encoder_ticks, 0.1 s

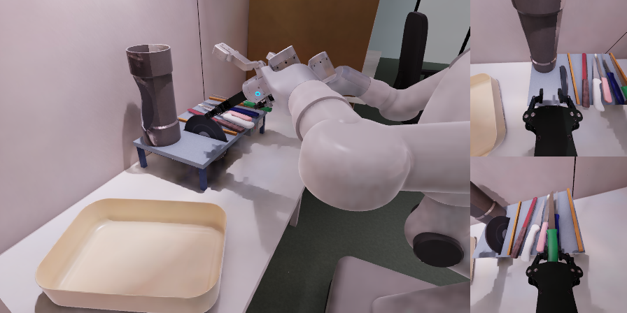R joints 41 35 -31 -98 96 43 -59, 608 -205 151, 79 9 -60, -7 -97 -24, 26. L joints -90 27 86 -87 -121 23 63, 638 75 226, 82 -4 -58, -5 -100 -1, 37. Camera 257 703 541, 38 -76 -54, -89 -45 0
2510,2443,1693,928,3139,2533,1380,26,1025,2350,3030,1061,671,2305,2770,37

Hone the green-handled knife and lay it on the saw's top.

2569,2439,1660,998,3104,2586,1392,0,1025,2349,3031,1062,671,2304,2770,38
